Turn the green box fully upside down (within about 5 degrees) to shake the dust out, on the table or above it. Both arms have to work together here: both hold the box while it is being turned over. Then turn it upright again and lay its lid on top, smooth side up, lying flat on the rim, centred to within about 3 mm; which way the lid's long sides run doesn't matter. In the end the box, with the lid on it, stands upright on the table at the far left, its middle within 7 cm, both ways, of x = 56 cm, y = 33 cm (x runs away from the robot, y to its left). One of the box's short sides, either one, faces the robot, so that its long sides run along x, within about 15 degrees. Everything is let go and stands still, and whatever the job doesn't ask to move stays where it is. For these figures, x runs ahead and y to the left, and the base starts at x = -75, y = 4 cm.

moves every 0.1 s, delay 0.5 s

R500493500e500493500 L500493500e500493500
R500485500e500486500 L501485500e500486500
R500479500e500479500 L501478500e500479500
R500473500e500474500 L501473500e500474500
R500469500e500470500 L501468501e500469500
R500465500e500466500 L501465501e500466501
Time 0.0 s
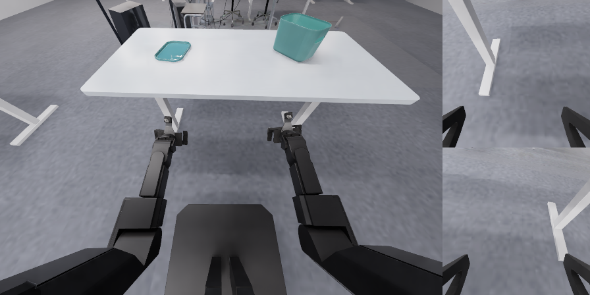C560 R574625351510551586598483499099e580605233 L439630348492555583599512502099e432605231

R500461501e500462500 L500461501e500462500
R500458501e500458500 L501458501e501458499
R500458502e499454500 L501457501e501454499
R500457502e499450500 L500457501e501450499
R501456502e498446500 L500456502e502446499
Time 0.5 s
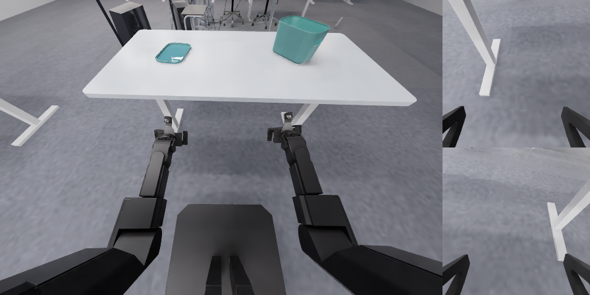C560 R578626352510551585598483499099e584606234 L443632348492556583599512502099e436607232

R500455503e497443500 L500456502e503443499
R500455504e496439500 L501456502e504439499
R499456503e494436499 L501455503e504435499
R500463502e493439498 L501462503e506439499
R500470502e492443497 L501468504e507442499
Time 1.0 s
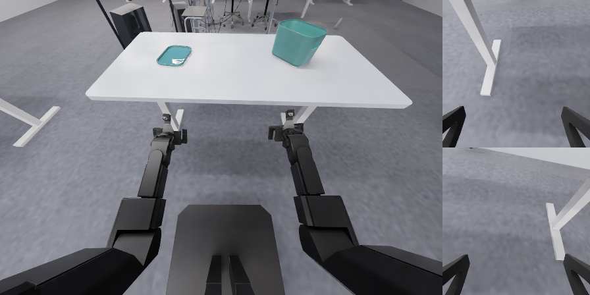C561 R576621351509552585599483500099e584605233 L441627347491556582599512503099e435606230

R500469502e492439497 L500467503e508438498
R500472501e492442497 L500471502e508441498
R500468502e492438497 L500467502e508437498
R500471502e492441497 L500470502e508440498
R500467502e492437497 L500466502e508436498
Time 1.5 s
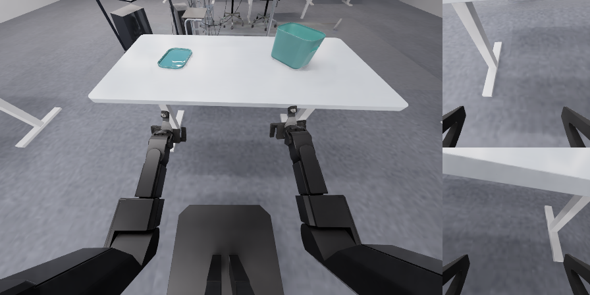C560 R573618350511551585598483498099e579605233 L438623349493555583599512501099e428606233

R500470502e492440497 L500469502e508439498
R500473502e492443497 L500471503e508442498
R500469502e492439497 L500467503e508438498
R500473501e492442497 L500471502e508441498
R500468501e492438497 L500467502e508437498
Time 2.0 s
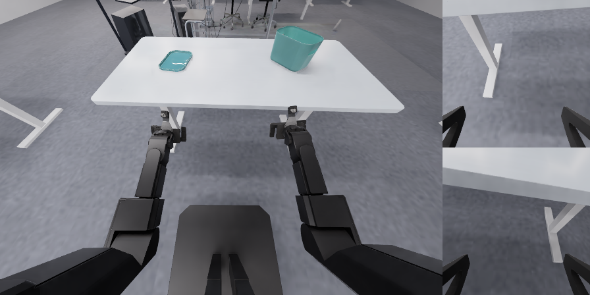C560 R575616350510551585598483498099e582603232 L440621347492556583599512502099e431604231

R500471501e492441497 L500470502e508440498
R500467502e492437497 L500466502e508436498
R500470501e492440497 L500469502e508439498
R500473502e492443497 L500472503e508442498
R500469502e492439497 L500468503e508438498
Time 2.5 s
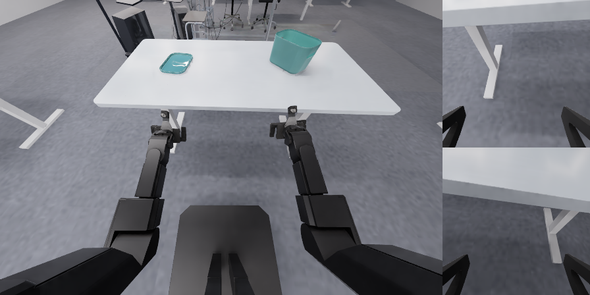C559 R573616351512551585598483496099e578603233 L438621351494555583599512500099e427604235

R500472501e492442497 L500470502e508441498
R500468501e492438497 L500467502e508437498
R500471501e492441497 L500470502e508440498
R500467502e492437497 L500466502e508436498
R500470501e492440497 L500469502e508439498
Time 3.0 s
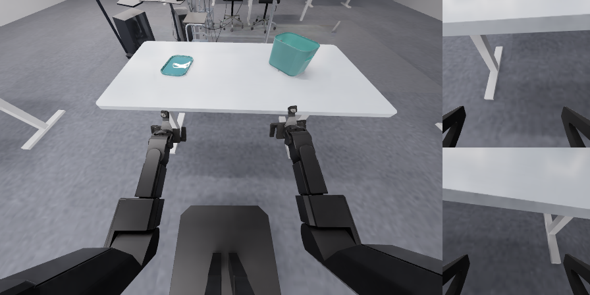C560 R573616351510551586598483499099e581604234 L439621348492555583599512502099e430605232

R500473502e492443497 L500472503e508442498
R500469502e492439497 L500468503e508438498
R501473501e492442497 L500471502e508441498
R500468502e492438497 L500467502e508437498
R500471501e492441497 L500470502e508440498
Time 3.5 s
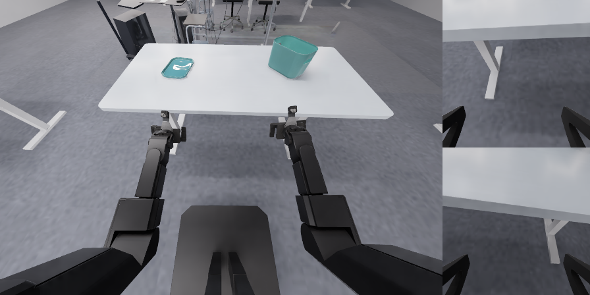C560 R573616353510551585598483499099e581604236 L439622350492556583599512502099e430605234

R500467502e492437497 L500466502e508436498
R500470501e492440497 L500469502e508439498
R500472502e492443497 L500472503e508442498
R500469502e492439497 L500468503e508438498
R501472501e492442497 L500471502e508441498
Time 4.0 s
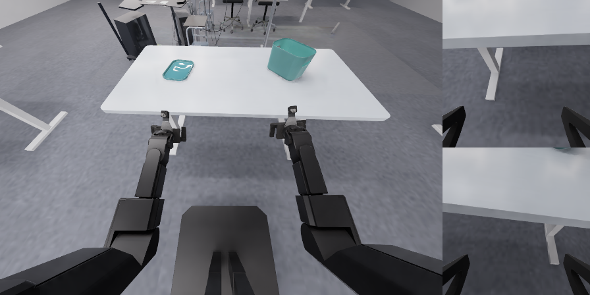C560 R573617352510551585598483499099e581604235 L438622349492555583599512502099e430605233

R500468502e492438497 L500467502e508437498
R501471501e492441497 L500470502e508440498
R500467502e492437497 L500467502e508436498
R501470501e492440497 L500469502e508439498
R500473502e492443497 L500472503e508442498
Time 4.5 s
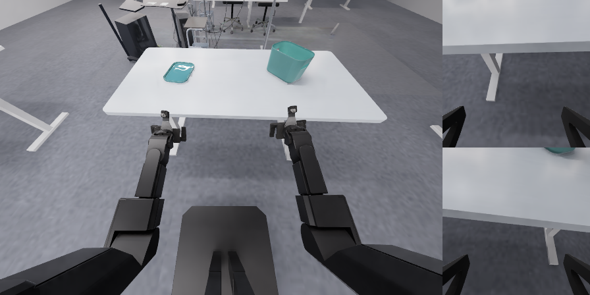C560 R577615352510551586598483498099e585603235 L442621350492555583599512502099e434604233

R501469502e492439497 L500468502e508438498
R501472501e491442497 L500471502e508441498
R501468501e491438496 L500467502e508437498
R501471501e492441497 L500471502e508440498
R501467502e492437497 L500466502e508436498
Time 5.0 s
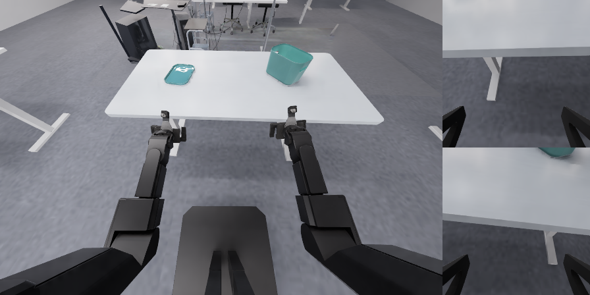C560 R581615354510551586598483499099e589603237 L446621350492555583599512502099e438604234

R501470501e492440497 L500469502e508439498
R501473502e491443496 L500472503e508442498
R501469502e491439497 L500468503e508438498
R501472501e492442497 L500471502e508441498
R501468501e491438497 L500467502e508437498
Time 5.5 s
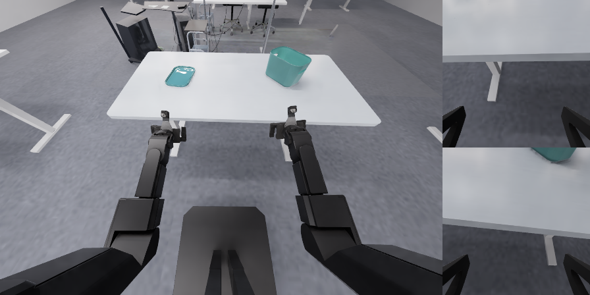C560 R573615350510551585598483499099e582602233 L439620347491556583599512503099e431603230

R501471501e491441497 L500470502e508440498
R501467502e491437496 L500467502e508436498
R501470501e491440496 L500470502e508439498
R501472502e491443496 L500472502e508442498
R501468502e491439497 L500469502e508438498
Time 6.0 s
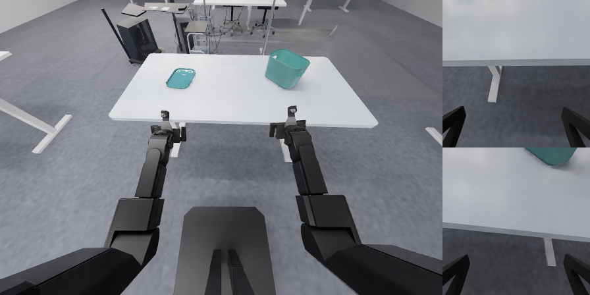C560 R570620351509551586598483500099e579608234 L435625347491555583599512503099e428609230

R501472501e492442497 L500471502e508441498
R501471502e491441497 L500471502e508440498
R501474501e491444497 L500474502e508443498
R501477501e491447496 L500476502e508446498
R501480501e492450497 L500480501e508449498
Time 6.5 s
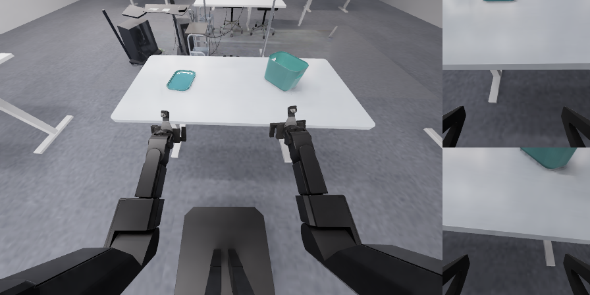C560 R578620355511551585598483498099e585608237 L444625353492555583599512501099e434609236

R501482500e492453497 L500483501e508452498
R501483500e493456497 L500484500e507455498
R500484499e493459497 L500484500e507458498
R499484499e493462497 L501483500e507461498
R499484499e493464497 L501484500e507464498
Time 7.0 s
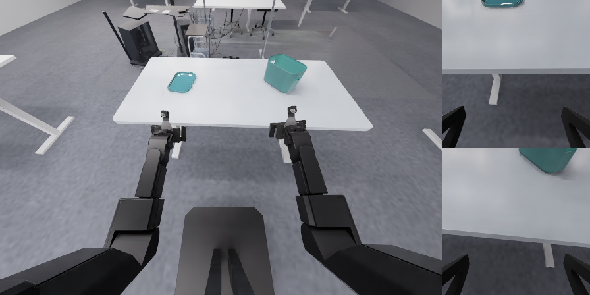C560 R576617352510550586598483498099e583604235 L442622350493554584599512501099e432605234

R500484499e494467498 L501484500e506467498
R502484499e496470498 L499484499e504469498
R501485499e497472498 L498483499e503472499
R500485499e497475498 L499483500e502475499
R500485498e498478498 L500483500e502477500
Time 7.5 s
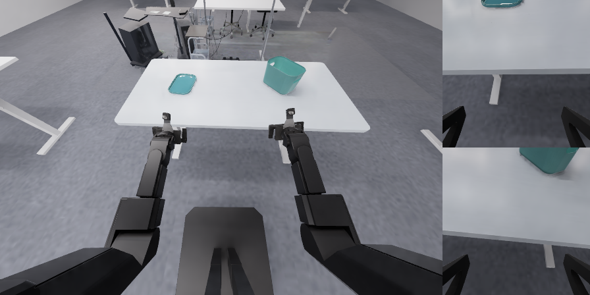C561 R576622352508550586599483501099e585606234 L443627347492554584599512502099e435607230

R500485499e499481498 L501484500e501480500
R501486499e499483499 L500485500e501483500
R501489500e499486499 L500488500e501486500
R500492500e499489499 L500491500e501489500
R499495499 L500494500
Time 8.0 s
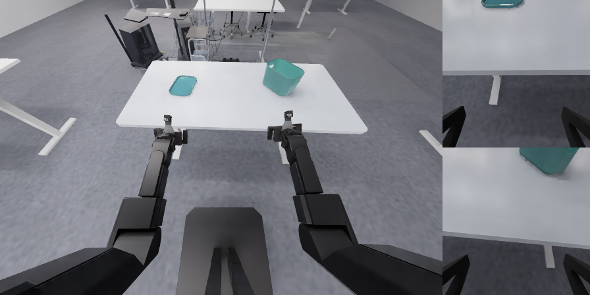C560 R569623353510551586599483499099e574604235 L434628351493555583599512501099e426605234

R499496500 L500496501
R499497500 L500498501
R499498500 L500498501
R499498500
R499498500 L500498500
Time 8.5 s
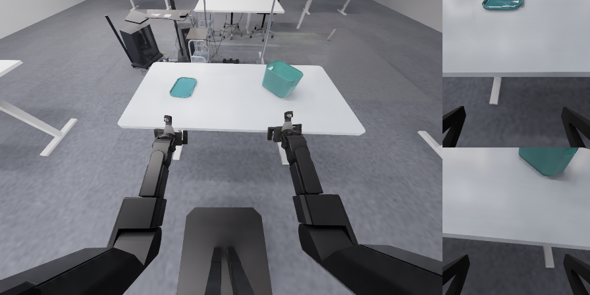C559 R573620357509551586599483499099e579601238 L439625354492555583599512502099e432602237

hold
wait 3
R498499502500499500500e503498502
R494499507499495501500e509495509
R487498514497490501500e519491518
R487496521495485500500e530484529
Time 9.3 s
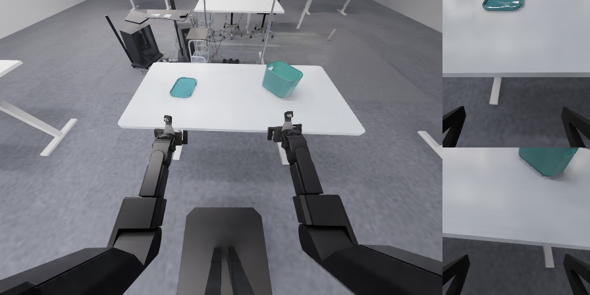C559 R573620356509551586599483499099e581600240 L439625354492555583599512502099e432602237

R489491527495482500500e538477538
R494493524493482499500e543470540
R501498518490481497500e546463540
R512499513488481496500e547457538
R527496509487484496500e547451535
R541493505487488495500e546446530
R551490501487491495500e544443524
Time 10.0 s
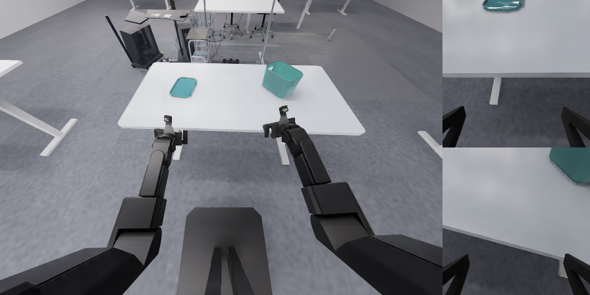C559 R564619363483558580596490527099e593592249 L439625354492555583599512502099e432602237

R559486498487494495500e539443518
R565482496488497495500e534445512
R564479494490499497500e530449506
R561478494492501498500e525455501
R554479494494503498500e519462499
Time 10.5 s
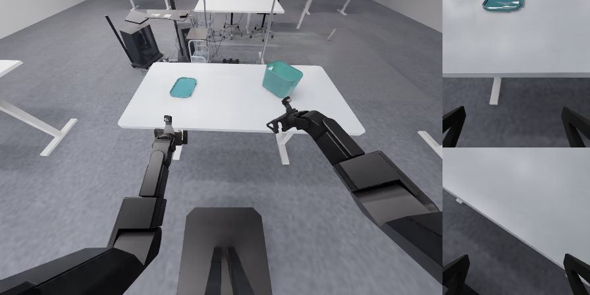C559 R572617364462573556583499556099e614571263 L439625354492555583599512502099e432602237

R542482496497504498500e514471498
R528488498498502498500e509481498
R514493500e503491501
R507494503
R503495504
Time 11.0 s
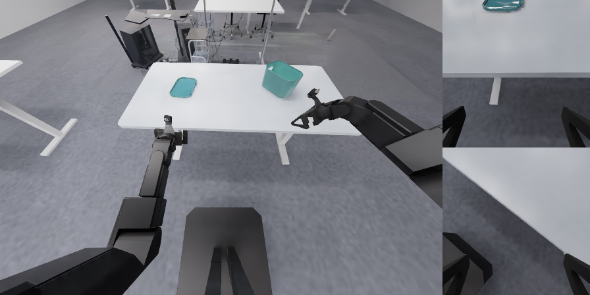C559 R597608359461582541580508559099e628550267 L439625354492555583599512502099e432602237

R503495504
R503495503
R504495503
R502496503
R503497502
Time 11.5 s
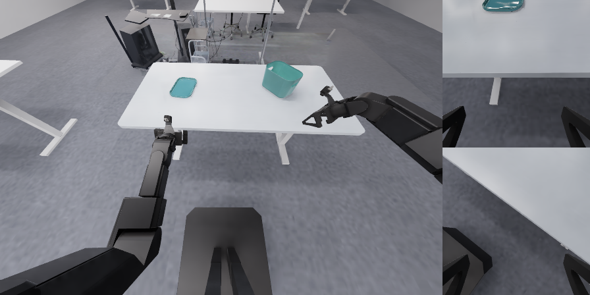C559 R603606358463584540581508558099e631545266 L439625354492555583599512502099e432602237

R502498501
R501499500
hold
L504497503e500499503
L512489510501500498500e498498512
L525480519501501495500e495495524
L540467529502503493500e492491538
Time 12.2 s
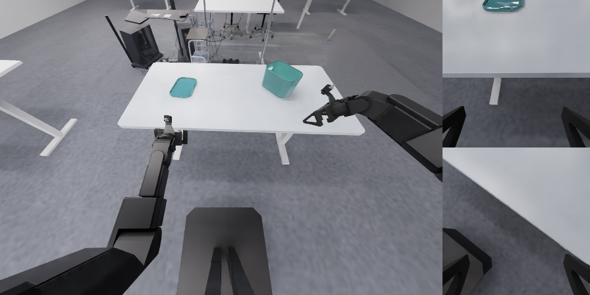C559 R604605359463584540581508558099e631544266 L439625354492554583599512502099e431602239

L545458533502503493500e489486548
L550459529500504492500e487482552
L556464522497506492500e488477555
L555470514493506494500e488472555
L551476506490506497500e489468555
L545483499489506499500e490465552
L536491492487505500500e490464546
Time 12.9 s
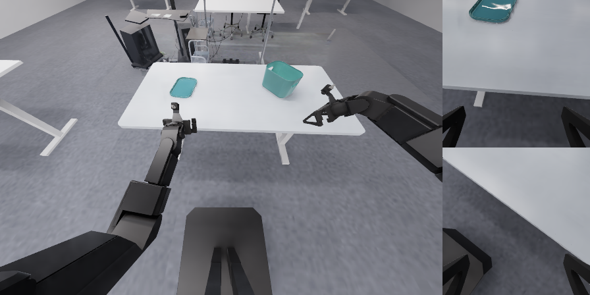C559 R604605359463584540581508558099e631544266 L457613365500556583600496502099e429597254

L523498487486503503500e491465540
L513501486488502505500e492467533
L506503487490501505500e494471526
L500505489491500505500e495477519
L498503493495500504500e496485511
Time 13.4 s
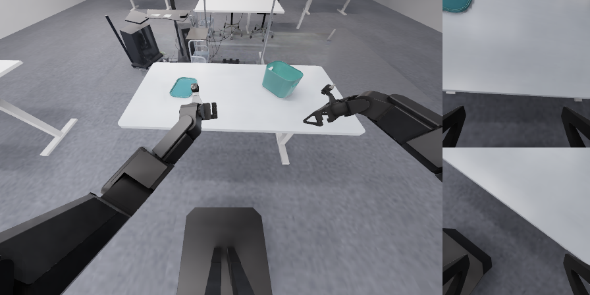C559 R604605359463584540581508558099e631544266 L481604366512572568599485498099e425584279

L497500498e497492505
L497500499
L497501500
L497500500
L497500500
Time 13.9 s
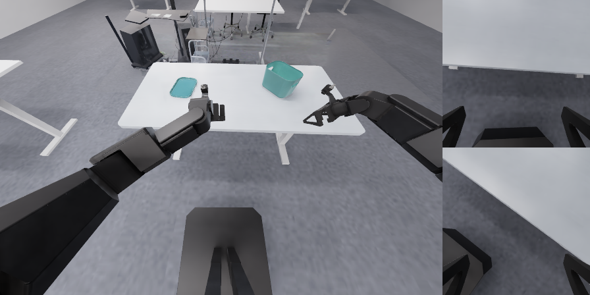C559 R604605359463584540581508558099e631544266 L486605360508583555600490500099e423572291

L497500500
L497500500
L498500501
hold
hold
hold
